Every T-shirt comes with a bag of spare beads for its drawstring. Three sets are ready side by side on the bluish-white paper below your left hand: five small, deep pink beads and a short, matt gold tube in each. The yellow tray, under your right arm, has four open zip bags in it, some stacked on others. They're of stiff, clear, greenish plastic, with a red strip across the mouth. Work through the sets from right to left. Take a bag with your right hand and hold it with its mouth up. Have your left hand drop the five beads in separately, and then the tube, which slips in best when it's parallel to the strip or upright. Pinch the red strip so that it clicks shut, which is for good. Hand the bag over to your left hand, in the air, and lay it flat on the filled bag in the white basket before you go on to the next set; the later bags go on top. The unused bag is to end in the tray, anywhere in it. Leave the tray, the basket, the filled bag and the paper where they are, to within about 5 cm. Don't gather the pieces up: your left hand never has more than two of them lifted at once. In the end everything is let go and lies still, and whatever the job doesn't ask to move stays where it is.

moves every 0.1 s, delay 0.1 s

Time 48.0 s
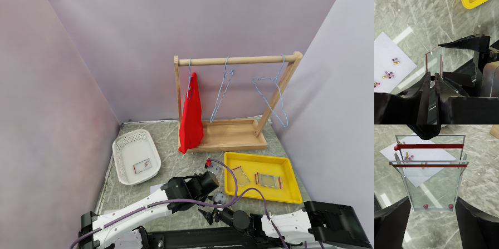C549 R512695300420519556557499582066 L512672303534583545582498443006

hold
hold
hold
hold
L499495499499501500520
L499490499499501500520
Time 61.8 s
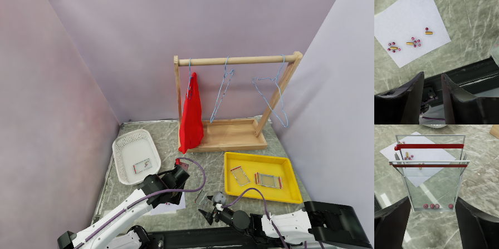C549 R512695300420519556557499582066 L482681304512592537595501467025

L500544512493494502500
L502543513494494501500
L503543514494494500500
L501549516493493501500
L500544511493494501500
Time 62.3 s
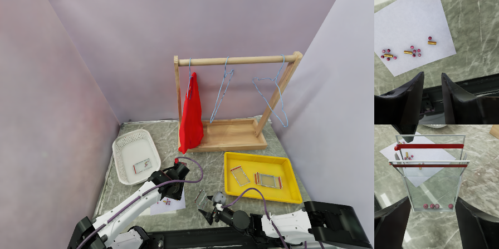C549 R512695300420519556557499582066 L481695310506595530597501477025

L500539510495495500500
L501534508496496500500
L500533507495496500500
L499532504495496501500
L498529501495496501500
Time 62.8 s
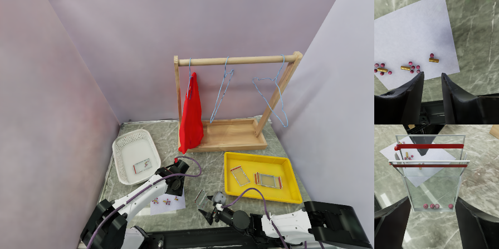C549 R512695300420519556557499582066 L480707315504597526599500483025

L498522498496497501500
L498520498496498501500
L497520497496498501500
L496521496495497501500
L495522496495497501500
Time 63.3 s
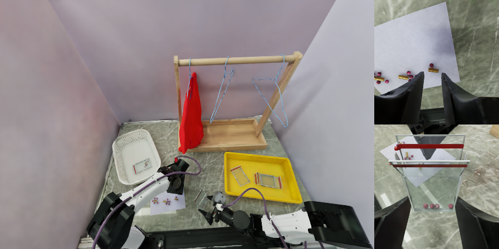C549 R512695300420519556557499582066 L481711318504597525599500486025

L495522495494497502500
L495521494495498502500
L496518493495498502500
L497514492496499501500
L496513492496499501500
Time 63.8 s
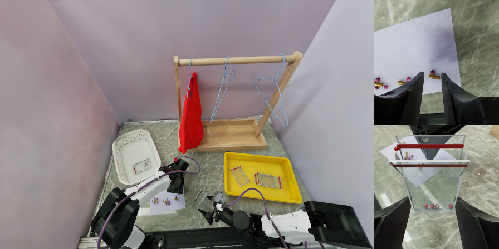C549 R512695300420519556557499582066 L480714319503597524599500487025

L496513491496499501500
L495513491496499502500
L496511491496499502500
L498507494497499501500
L500502498
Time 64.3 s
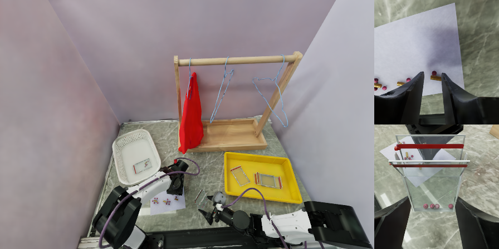C549 R512695300420519556557499582066 L479716318501598521599501487025

hold
hold
hold
L500501498
L500503497
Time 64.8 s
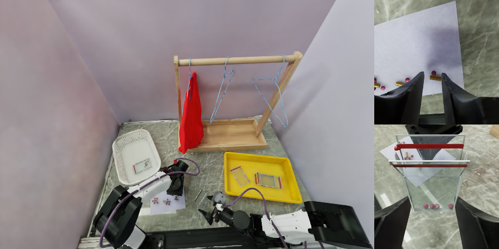C549 R512695300420519556557499582066 L479717317502598520599501488025

L500505497
L501506498
L502507499
L502508500
L502506499
